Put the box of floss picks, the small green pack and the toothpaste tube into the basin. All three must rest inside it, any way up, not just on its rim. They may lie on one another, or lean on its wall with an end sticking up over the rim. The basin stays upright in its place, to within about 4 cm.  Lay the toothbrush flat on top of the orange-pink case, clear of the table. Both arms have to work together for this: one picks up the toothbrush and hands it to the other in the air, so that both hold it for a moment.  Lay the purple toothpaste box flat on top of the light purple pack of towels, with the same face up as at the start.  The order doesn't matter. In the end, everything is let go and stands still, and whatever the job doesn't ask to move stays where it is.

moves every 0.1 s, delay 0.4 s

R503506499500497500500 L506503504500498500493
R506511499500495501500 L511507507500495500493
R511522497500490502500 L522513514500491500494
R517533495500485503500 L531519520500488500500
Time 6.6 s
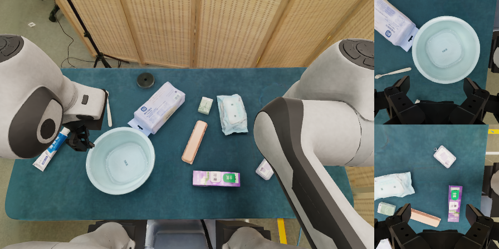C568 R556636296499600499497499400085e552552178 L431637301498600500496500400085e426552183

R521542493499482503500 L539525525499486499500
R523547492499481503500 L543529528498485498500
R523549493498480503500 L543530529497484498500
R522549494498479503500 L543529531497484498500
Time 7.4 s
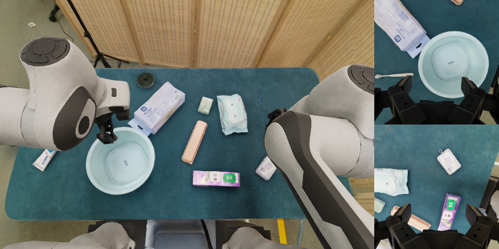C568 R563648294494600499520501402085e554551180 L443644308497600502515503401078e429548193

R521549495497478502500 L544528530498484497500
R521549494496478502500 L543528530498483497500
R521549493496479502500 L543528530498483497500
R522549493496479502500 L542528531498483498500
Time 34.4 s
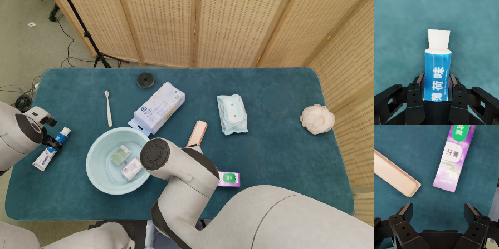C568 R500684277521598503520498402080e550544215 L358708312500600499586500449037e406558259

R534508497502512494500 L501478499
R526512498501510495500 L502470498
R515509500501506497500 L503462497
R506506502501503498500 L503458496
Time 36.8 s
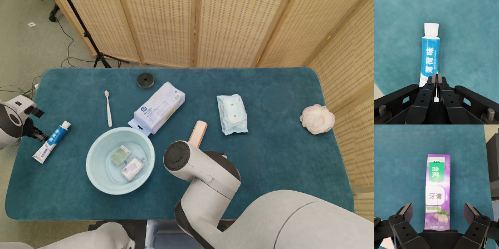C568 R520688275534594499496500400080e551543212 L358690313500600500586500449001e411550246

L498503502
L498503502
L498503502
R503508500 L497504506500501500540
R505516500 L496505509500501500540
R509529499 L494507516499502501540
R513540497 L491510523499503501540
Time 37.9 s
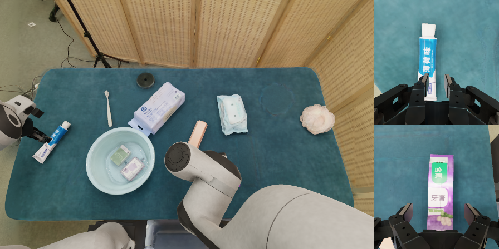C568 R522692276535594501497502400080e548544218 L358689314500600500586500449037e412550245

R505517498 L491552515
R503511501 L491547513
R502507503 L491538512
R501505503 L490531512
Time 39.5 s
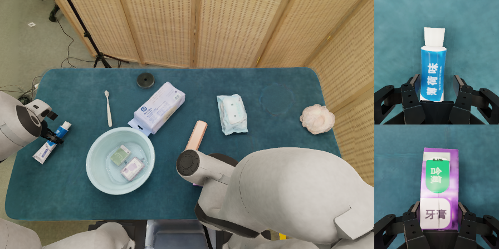C568 R527706275534594499496500400051e542546233 L357706318499600497585499447049e407558260

R498497499500499500460 L495510506502500499494
R498493498499499500460 L495509506
R498489498499499500460 L496509506501501499463
R498485498499499500460 L496508506501501499463
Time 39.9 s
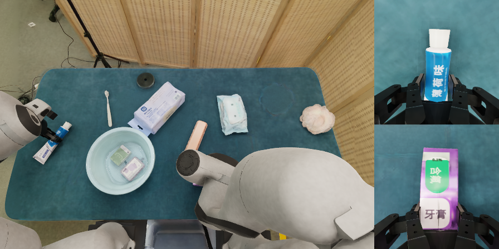C568 R527706275534594499496500400046e542546233 L357707319499600498585499447038e406559261

R498476497 L496508506501501499463
R499468497 L496507505
R499457497 L496503505
R498450496 L496499505
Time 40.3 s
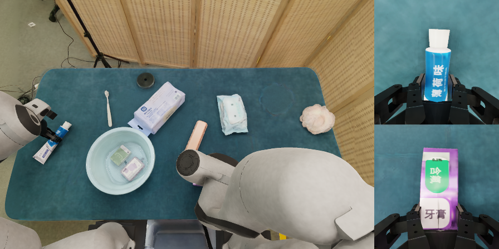C568 R527706275534594499496500400046e542546232 L357707319499600498585500447037e406559261

R498447494 L496490505
R498447492 L496482505
R499460489 L497474503
R500473487 L498469501
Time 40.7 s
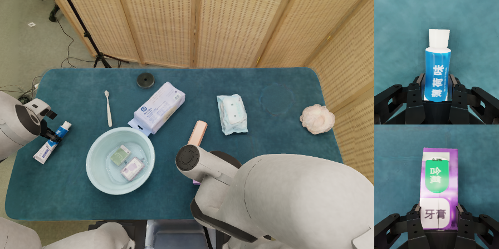C568 R527701276535594497496498400046e544545228 L357707319499600498585500447037e406559261

R500485485 L500469500
R501492483 L501475499
R499494486 L502480498
R498493493 L502484497
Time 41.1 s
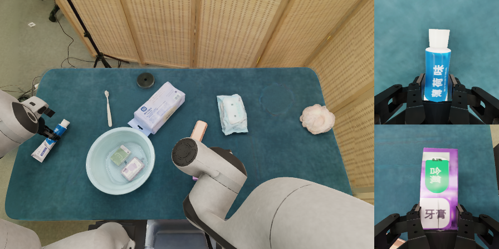C568 R526690278536593500496501400046e550544216 L356703320500600499585500447037e407558260

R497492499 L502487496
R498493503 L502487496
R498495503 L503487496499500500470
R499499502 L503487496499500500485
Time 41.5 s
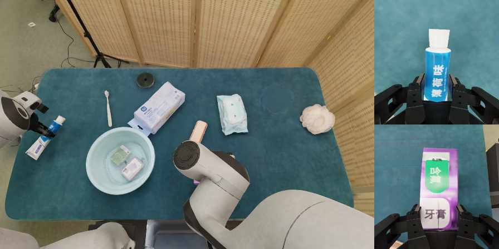C568 R527689274535594497497498400046e552544211 L355696321500600500585500447037e408555255

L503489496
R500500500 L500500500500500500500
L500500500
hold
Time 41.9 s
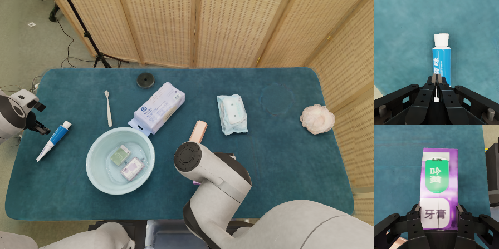C568 R526686274534594499497500400046e554544208 L355693321500600500584500446001e409554253

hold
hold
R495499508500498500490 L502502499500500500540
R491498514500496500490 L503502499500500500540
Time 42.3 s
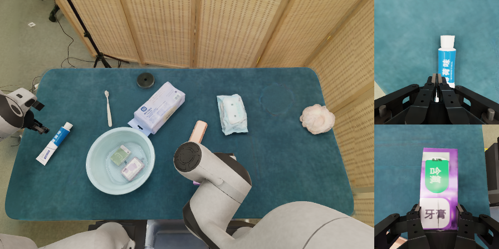C568 R526686274534594499497500400046e554544207 L355692322500600501584500446001e409553252

R483496525501493500490 L506502499499499500540
R477496534501490500490 L509503498499499500540
R472497541500488499490 L514505497499498500540
R471501545499488498490 L519506496499497500529
R471504547499487498490 L516514496499497501517
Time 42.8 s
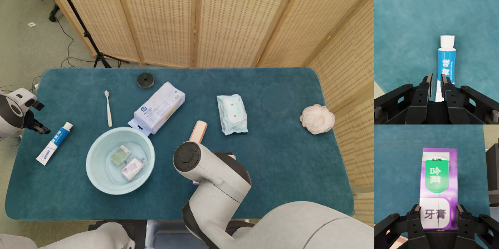C568 R525686275534594500499500400046e554544207 L355692322500600501584500446020e409553252

R471507549499487497490 L512522496500498501505
R472508550499487496490 L506529497
R472508550499487496490 L502536499
R472508550500486497490 L500537501
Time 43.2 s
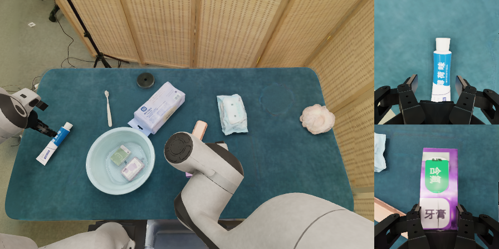C568 R518681283531595505510502400046e552544210 L358693321501600500585499448063e410553253

R472508550500486497490 L500537503
R472507550500486497490 L499532504
R472507551500487497490 L498527505
R472507551501487496490 L496521505
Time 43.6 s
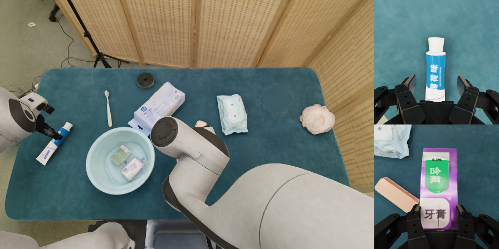C568 R509680296530595508523501403046e546544220 L361699320500600499586500448065e410555255

R472508552501487496490 L495517506
R473508551501486496490 L495513506
R473509551500486496490 L495512507
R473508551500487496490 L495510507
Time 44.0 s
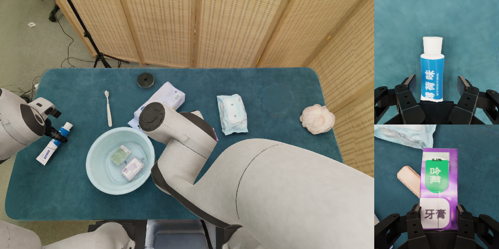C568 R501678307528595512535501407046e542545228 L362706319499600498586500449065e409557260

R473508552501487496490 L495510507
R473508552501487496490 L495509506501500499489
R473509552501487496490 L496509506501500499489
R473509552501487496490 L496509506501500499483
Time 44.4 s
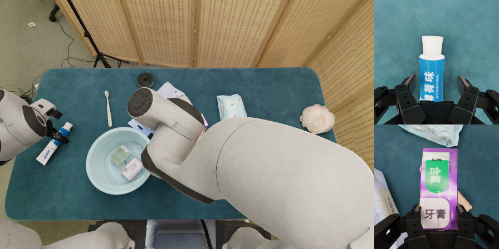C568 R493676318527595515547501412046e537548235 L362707319499600498586500449065e408558261

R473510553502487496490 L496510506501500499493
R473510553502487496490 L496509505501501500488
R473510553502487496490 L497507504501501500494
R473510553502487496490 L498504502501501500489
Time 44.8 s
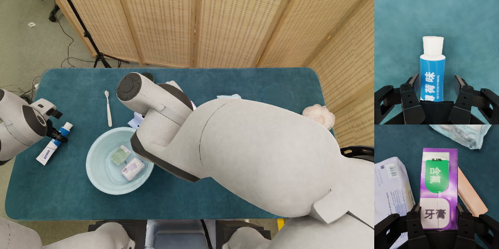C568 R484674330524595518558501418046e533551242 L361707319500600498586500450054e408559262

R473510553502487496490 L500500501501500500495
R481512542502490496490 L500498500500500500495
R484518539502492496490 L502497499500500500495
R487523536502493496490 L502497499500500500495
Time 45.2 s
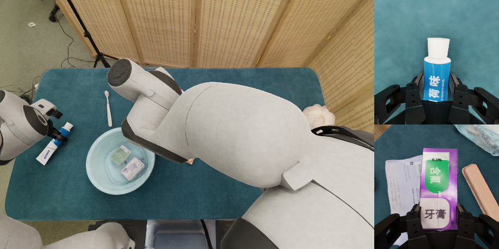C568 R477673339522595522567502425046e530554247 L360710320500600499586500449042e407560263

R491523531502494496490 L502497499500500500495
R494527527502495496490 L502497499500500500463
R496529523502496496490 L502497499
R498527520502497496490 L502497499
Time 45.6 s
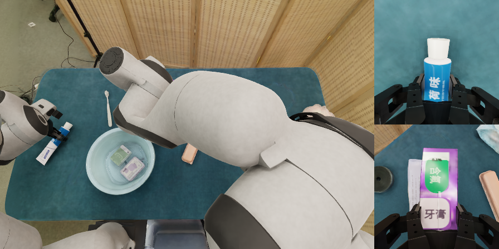C568 R470672349519595524574502433046e526558253 L360710321500600499586500449037e406560264

R499526518502498497490 L502497499
R500525517503498497490 L502497499
R500522517503498498490 L502497499
R500520516503499498490 L502497499
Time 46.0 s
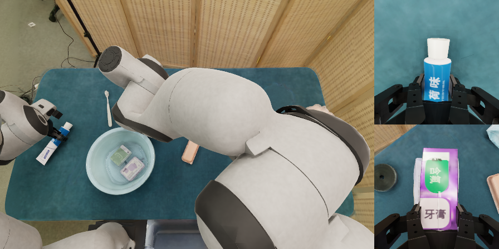C568 R468675352520595524576501435046e525561257 L360710321500600499586500449037e406560264

R501518516503499498490 L502497499
R501518517504499498490 L502496499
R501518517504499498490 L502495499
R501519517504499498490 L501493499
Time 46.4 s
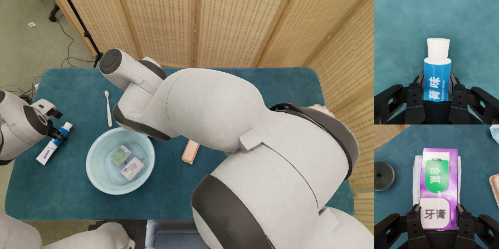C568 R468678352520595523577500436046e524563258 L360710321500600499586500449037e406560264

R501519516504499498490 L501492498
R502519516504499498490 L500492497
R502519516504499498490 L500493496
R502519516504500498490 L500494495
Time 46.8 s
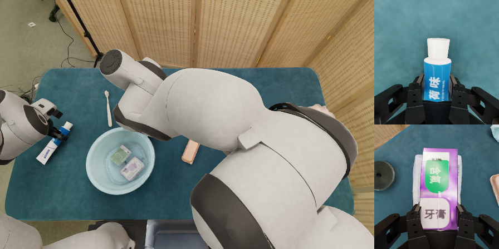C568 R468679352520595523577500436046e523563259 L360709321500600500586500449037e407560263

R502518516504500498490 L499496495
R502518516504500498490 L499497495
R502518516504500498490 L499498495
R502517516504500498490 L499499495
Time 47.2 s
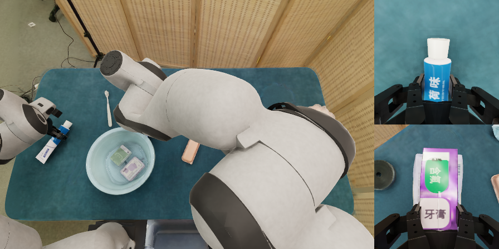C568 R468680352520595523577500436046e523563259 L361708322500600501586501449037e407559262

R502516514503500498490 L499499496
R501512511502501498536 L499499498
R499506506501501499536
R498500503501500500536
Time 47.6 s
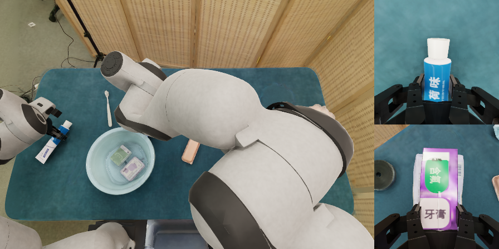C568 R468681353520595524577500437046e523564260 L361707321500600500586500449037e407559262

R499496500501500500529
R501496497500500500518
R503498496500500500506
R504499496
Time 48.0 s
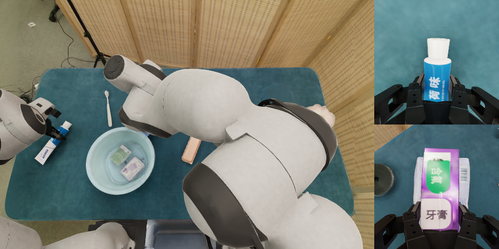C568 R468686356522594526577500436059e521567262 L361707321500600500586500449037e407559262

R504499496
R504499496
R504499495
R503499495
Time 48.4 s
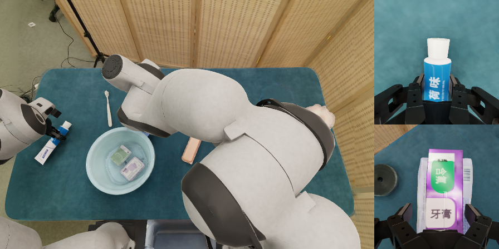C568 R467685357521594527577501437082e521567262 L361707321500600499586500449037e407559261

R503498496
R502498497
R501498499
hold
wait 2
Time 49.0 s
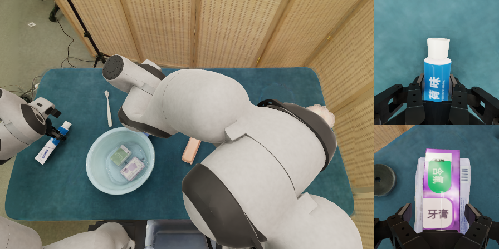C568 R468685356522594526577500436082e521567262 L361707321500600499586500449037e407559261

hold
hold
hold
hold
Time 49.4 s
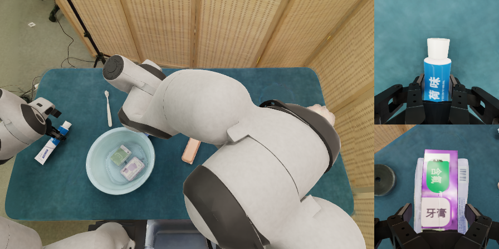C568 R468684356521594527577500437082e521566261 L361707321500600499586500449037e408559261

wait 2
R498495499 L500496500
R497489497 L500492500
R494478494 L500482500
R491467490 L500473500
R492459483498504501500 L503462500
R493455476495507501500 L507454499
R499464470493514504500 L515451496501498500490
R504474467491519506500 L522452493
R508485466490522508500 L530457490501496499490
